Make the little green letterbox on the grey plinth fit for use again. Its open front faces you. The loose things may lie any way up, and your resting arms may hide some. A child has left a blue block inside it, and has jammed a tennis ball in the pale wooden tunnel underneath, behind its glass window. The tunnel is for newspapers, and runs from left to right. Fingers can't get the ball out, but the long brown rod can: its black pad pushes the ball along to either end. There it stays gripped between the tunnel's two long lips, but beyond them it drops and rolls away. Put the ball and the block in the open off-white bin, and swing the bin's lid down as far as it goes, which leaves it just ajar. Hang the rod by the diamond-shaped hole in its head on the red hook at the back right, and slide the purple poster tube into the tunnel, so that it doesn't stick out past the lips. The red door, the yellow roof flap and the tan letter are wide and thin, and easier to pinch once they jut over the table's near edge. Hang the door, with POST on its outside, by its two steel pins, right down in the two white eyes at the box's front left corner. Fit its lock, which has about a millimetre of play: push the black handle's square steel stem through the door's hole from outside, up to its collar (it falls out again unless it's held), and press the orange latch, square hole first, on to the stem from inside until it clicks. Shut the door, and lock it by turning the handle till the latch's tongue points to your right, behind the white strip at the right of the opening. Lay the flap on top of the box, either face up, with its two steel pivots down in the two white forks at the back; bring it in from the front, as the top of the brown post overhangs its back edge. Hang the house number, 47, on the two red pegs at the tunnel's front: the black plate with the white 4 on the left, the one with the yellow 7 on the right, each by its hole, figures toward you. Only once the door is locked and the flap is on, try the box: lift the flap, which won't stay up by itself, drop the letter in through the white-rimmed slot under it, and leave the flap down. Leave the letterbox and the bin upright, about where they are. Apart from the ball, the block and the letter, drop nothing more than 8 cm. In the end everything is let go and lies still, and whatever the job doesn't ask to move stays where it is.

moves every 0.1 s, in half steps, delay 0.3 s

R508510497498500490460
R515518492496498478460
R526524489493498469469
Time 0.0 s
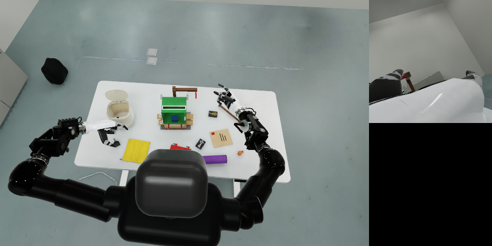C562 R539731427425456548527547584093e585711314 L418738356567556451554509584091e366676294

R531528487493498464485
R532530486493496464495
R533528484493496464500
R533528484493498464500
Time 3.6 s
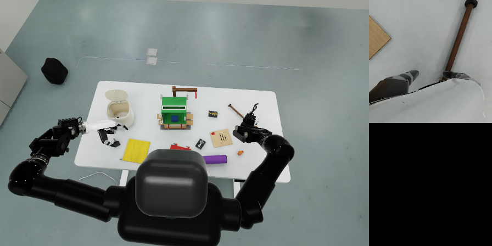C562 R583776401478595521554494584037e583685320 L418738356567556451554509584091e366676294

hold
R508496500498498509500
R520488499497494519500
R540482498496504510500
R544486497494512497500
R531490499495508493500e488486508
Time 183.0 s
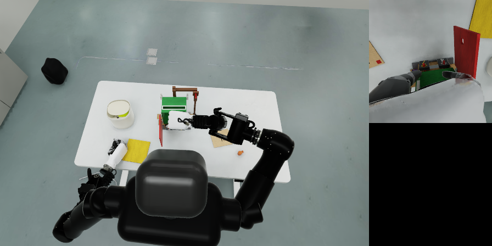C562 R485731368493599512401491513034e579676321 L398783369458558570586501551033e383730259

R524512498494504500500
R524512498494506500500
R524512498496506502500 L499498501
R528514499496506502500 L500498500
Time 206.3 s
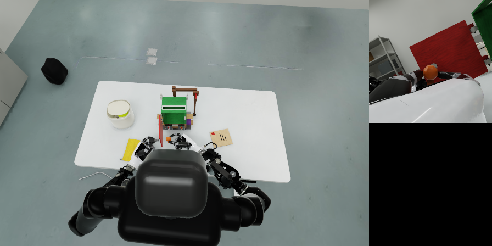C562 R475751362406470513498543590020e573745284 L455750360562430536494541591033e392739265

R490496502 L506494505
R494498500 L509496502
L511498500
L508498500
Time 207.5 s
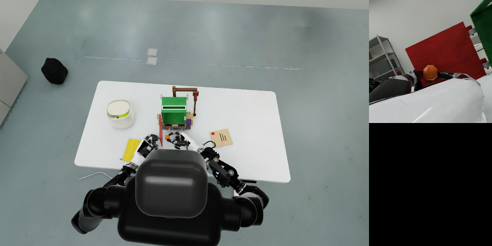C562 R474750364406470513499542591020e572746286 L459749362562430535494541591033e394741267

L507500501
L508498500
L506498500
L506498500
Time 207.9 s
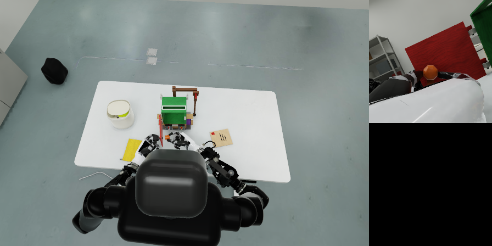C562 R474750364406470513499542591020e572746286 L460749362562430535494541591033e395741267

L507498501
L510498501
L507498501
hold
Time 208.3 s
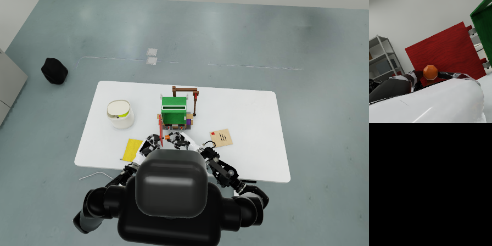C562 R474750364406470513499542591020e572746286 L461749362562430535494541591033e396742267

hold
hold
hold
R497502500
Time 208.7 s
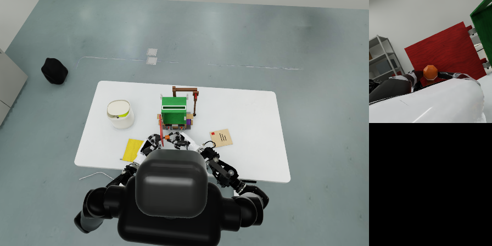C562 R474750364406470513499542591020e572746286 L463749362562430535494541591033e396742267

R494502500
R493500499
R490500499
R490500499
R492498500
R490498499
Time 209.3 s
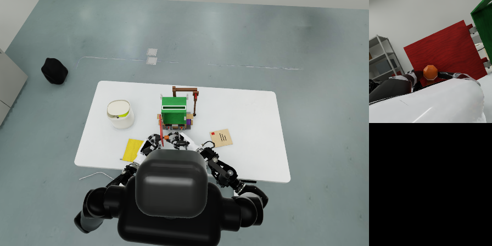C562 R472750364405470513499542591020e571746286 L463749362562430535494541591033e396742267

R490500499
R490500499
R490500499
R490498499e502496513
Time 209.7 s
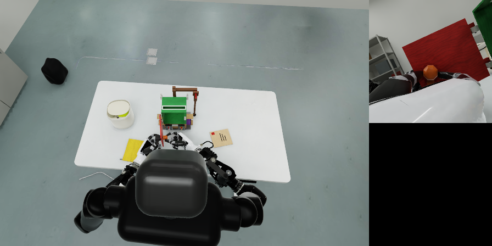C562 R471750364405470513500542591020e570746286 L463749362562430535494541591033e396742267

R490500499e502494513
R491500498
R500500500
L503500497
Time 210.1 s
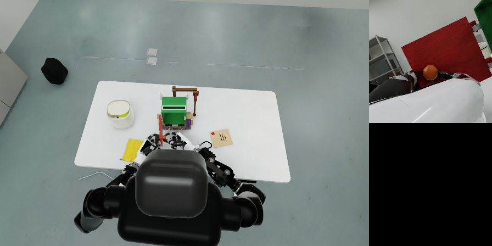C562 R469750364406470514500542591020e569746288 L462748363562430536493540591033e396742267

L503500497
L503500497
R499498499503500500490 L503498497507502501490
R500496497506498500490 L501496499513500501490
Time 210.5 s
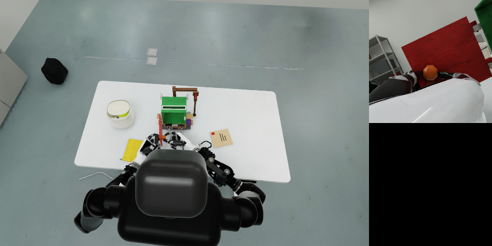C562 R469750364406470514500542591020e569746289 L462748363562430536493540591033e396742267

R500496497497498500490 L503498497514500499490
R500498497487500499490 L503500497513502498490
R500498497482500499490 L503500497501502499490
R500500497482500499490 L504500498492500500490
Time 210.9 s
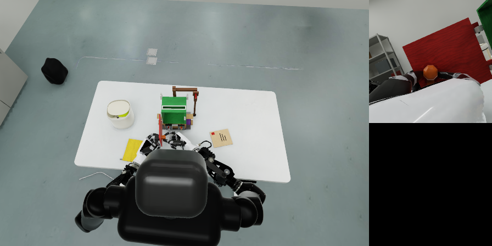C562 R468750364405470513499541591020e569746289 L462748362562428532493535593033e397743268

R498500496492498500490 L503500497484500499490
R496500496e509492511 L501500496479500500490
R496502496510498501490e510494507 L501502499479502500490
R497502497518498501490 L501502499482502499490
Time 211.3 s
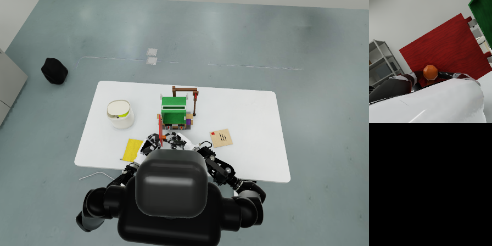C562 R469751364405473516500551586020e569745290 L462748362562428533493537593033e397743268

R497504497520498502490 L501502499492502500490
R496502499521498500490 L501502499
R497500500516500501490 L503500500510500501490
R497500500510500501490 L504500501517500502490
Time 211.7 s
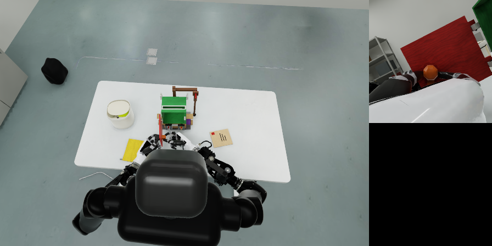C562 R469750364405470514499543590020e570745290 L462748363561433542493548587033e395741266

R499498499501500501490 L504500501520502499490
R497496497494500500490 L503498500521502500490
R498494496484500499490 L504496498517502499490
R498494496479498500490 L506496497511502500490
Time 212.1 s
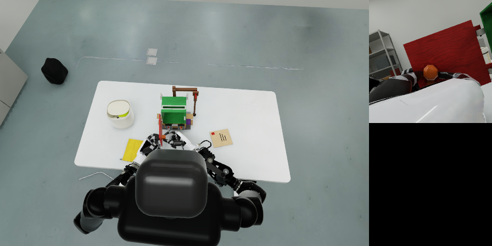C562 R468750365405469510499534594020e570745290 L462748363562430537493541591033e396742267

R497496494483498501490 L506498497500502500490
R497498494489500500490 L504500496490502499490
R497498494500498500490e506494505 L504498496487500499490
R496498496511498502490e506496503 L504498496487500499490
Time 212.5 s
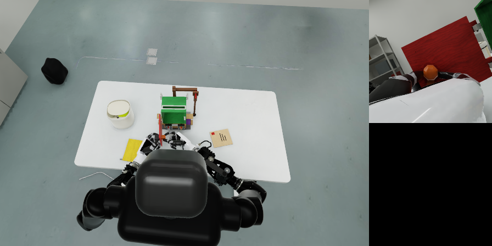C562 R468750365405471514500544590020e570745291 L462748363562427530493532594033e398743269

R496500496510498501490 L504500496493502499490
R495500493 L504500496
R497500494 L504500496
R497500494 L504500496
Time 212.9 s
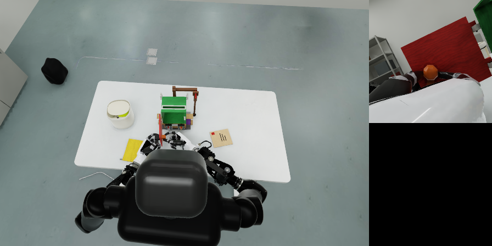C562 R468750365405471514500543590020e571744291 L462748363561430536492540591033e397743267

R497500494 L506500497
R497500494 L506500497
R497500494 L506500497
R497500494 L504500496
R497500494507498501490 L504500496506502500490
R497500494516498501490 L506500497513502501490
R498502496517498502490 L506502497516502501490
R497500497517498502490 L506502497514502499490
R497500497517500502490 L506502500513502501490
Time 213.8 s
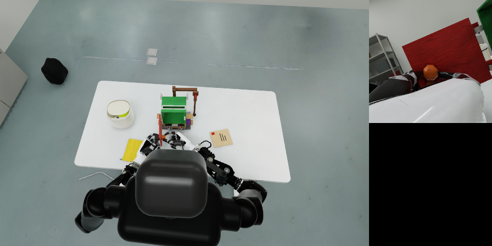C562 R468750365405470512500539592020e571744291 L462748363561429534492537592033e397743268

R497500497517500502490 L506500500514502502490
R496500496510498501527 L504500498508502500520
R496500496501498501527 L504502498501502499520
R497500497500500500515 L504500498500502500510
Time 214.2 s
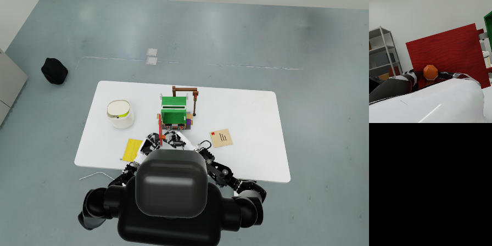C562 R468750365406468508500526597020e570745290 L462748363562426526492527596033e399744270

R501500499500500500505
hold
hold
hold
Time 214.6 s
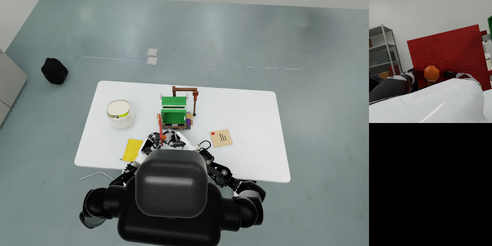C562 R468750364406468507499523597037e570745290 L463748362562425523494525597043e400744271

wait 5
R504500501 L487500499
R508502500 L476498500
R513504501 L472498498
R513504501 L473496497
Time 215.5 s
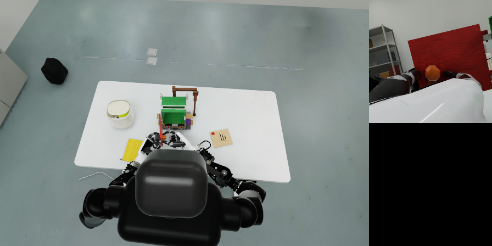C562 R468750364406468506499523597037e570745290 L462748362562425523494525597043e399744271

R509502502 L480498498500500503500e502500483
R513504501 L484492499505502515500e495496485
R520506499 L489486498508504524500
R528508499 L489482500514504532514
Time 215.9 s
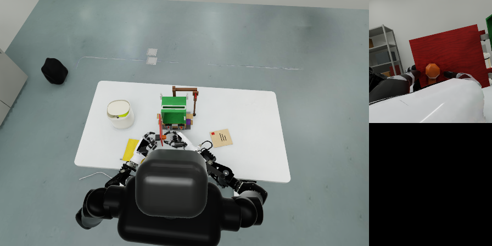C562 R470751364406468506499523597037e572745289 L457747363563426523493524597043e396743271

R528508499500502500500 L494484500516504536514
R530506500 L499484501515504530507
R530504497499504501500 L499484501517504526500
R525504499 L500488503514502521500
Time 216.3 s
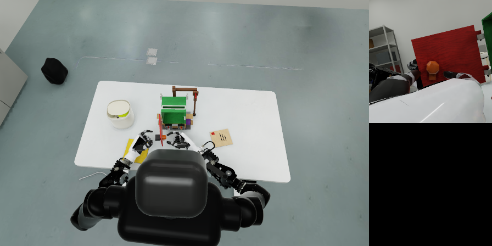C562 R474752363406467506499523597037e574744287 L455745362576438516492515598052e392740270

R524504498 L501488501514502521500e496496502
R527502497500504500500 L504488501517502523500e496496502
R523504499 L506490500512502516500
R523504499499504501500 L503490503513502515500
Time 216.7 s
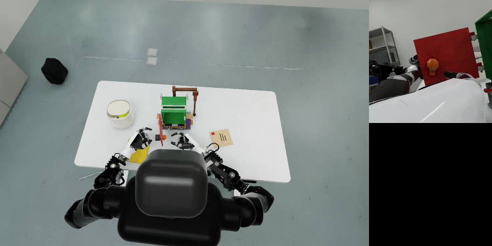C562 R479752363406467508500524597037e577743284 L455742363587452508492502600054e388737272

R528502499 L503490503516502521500
R530502497499504501500 L502490504516500521500
R528502499499506501500 L503488503516500518500
R528502496 L503488503516502518500
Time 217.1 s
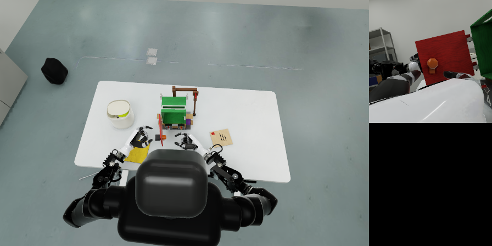C562 R484753362407466511502524597037e580742282 L456741363593464502494491599054e386736273

R530500497497506500500 L503488503516502521500
R530500497497506500500 L503488503516502521500
R530502497499504501500 L503488503518502519500
R528502499499504501500 L503490503518502519500
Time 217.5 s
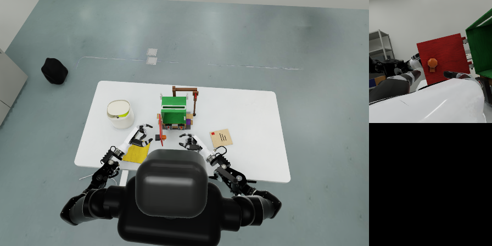C562 R490753362407465514505525597038e583740278 L456739363597478498497478598054e384734275

R527502497499506499500 L504488504518502519500
R528502496500506500500 L504486504519502523500
R524502498 L503488503516500518500
R524502498497504500500 L503490503516502518500e495494506
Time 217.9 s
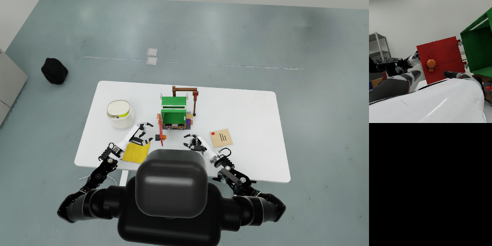C562 R496753361408464518508527596038e586739275 L457738364600493495503466594054e382732277

R528502499497506500500 L506492503518502522500
R524502498 L506490503515502516500
R524502498499504501500 L507490504518502519500
R527500497499506501500 L509490505522502526500
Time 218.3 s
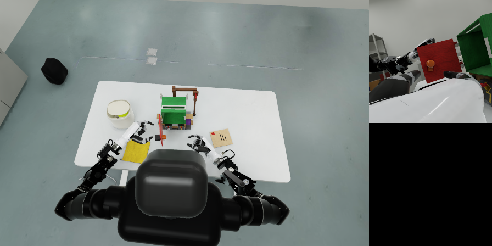C562 R501753360409464521511527596038e588737272 L458736364599509494510455589054e380730279

R518502498 L506490503515502516500
R518500498 L506492503514502518500
R524500498499504499500 L510494504518504525500
R520500499 L509492502515504516500
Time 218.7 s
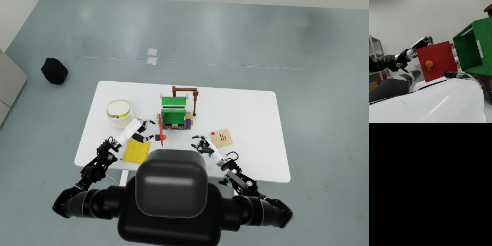C562 R506753360410463524514528595038e590735270 L459735365597524495518446582054e378728281

R515500498499504501500 L507494504513502515500
R518500498 L509498502514502521500
R518502498499502499500 L510494501514502518500
R517502499499504499500 L510496501515504519500
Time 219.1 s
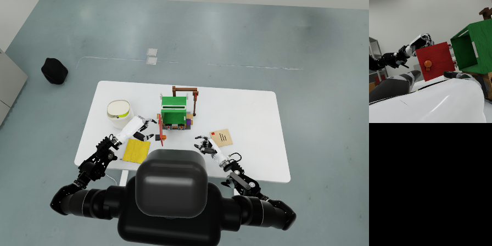C562 R510753359411463526516529594038e591733268 L460735366592538496528441576054e377726284

R515502498 L511498502515504522500
R514500499 L510496504514502518500
R514500499500502500500 L509498502512502516500
R513502498499504499500 L507500501511502515500
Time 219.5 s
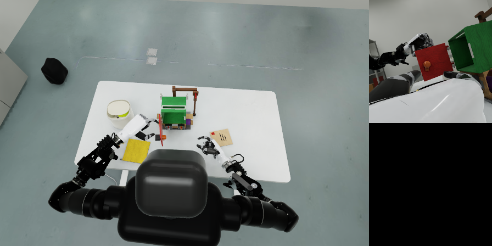C562 R513753359411463528518530594038e593732266 L462735367586552499538438569054e375724286

R511502500 L507498501509502514500
R508500500 L507500501506502511500
R508502500500502500500 L507500501508502510500
R508500500 L506500500508502510500
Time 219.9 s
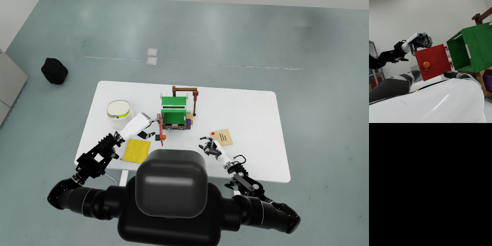C562 R516753359412463530519530593038e594730265 L463735368579561503546437563054e375722289

R510500501 L506500500508502510500
R510502501499502501500 L506500500508502510500
R508502500 L506500500508502510500
R510502498 L506500500506502511500
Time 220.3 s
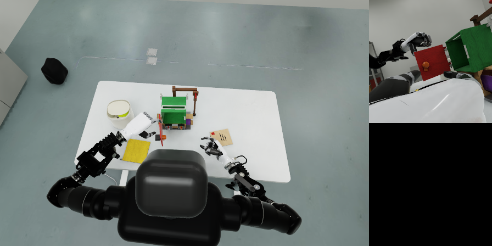C562 R517753358412463531520530593038e594730264 L464735368574567506551438559055e374721290

R511500500499502499500 L506500500505500510500
R507502501 L504500501503500506500
R506502500 L504500498503502503500
R508502500 L503500500504502504500
